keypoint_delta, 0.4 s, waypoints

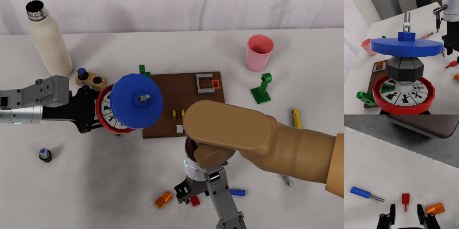R 49 732 244, 0 100 0, -93 0 -37, 38. L -118 631 384, 86 46 24, 6 37 -93, 20. Camera 774, 0 86 51, 100 0 0

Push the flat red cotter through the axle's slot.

R500527500504500501496500497 L500500500499491519501506483
